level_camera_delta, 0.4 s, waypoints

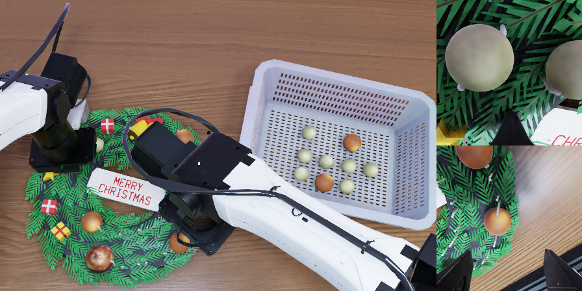R 46 704 175, 1 100 0, 77 -1 -63, 50. L -166 803 302, 11 99 -4, 99 -10 6, 0. Camera 833, 10 91 41, 99 -11 0

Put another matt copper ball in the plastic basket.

R475544495502512498501 L498513498500500501500
